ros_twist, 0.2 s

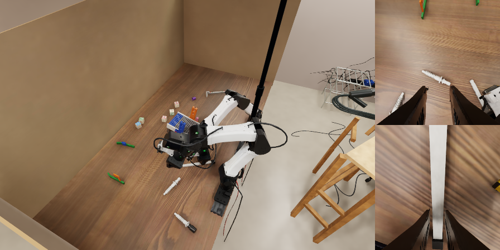R 173 164 19, -5 3 -100, 56 -83 -5, 21. L 259 358 213, 49 8 -87, 15 -99 0, 28. Camera -65 832 1046, 31 -62 -72, -90 -44 0

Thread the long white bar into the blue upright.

right_twist: {linear: {x: -0.004, y: 0.000, z: 0.000}, angular: {x: 0.00, y: 0.00, z: 0.00}}
right_gripper: {position: 0.017}
left_twist: {linear: {x: 0.000, y: 0.000, z: 0.000}, angular: {x: 0.00, y: 0.00, z: 0.00}}
left_gripper: {position: 0.029}
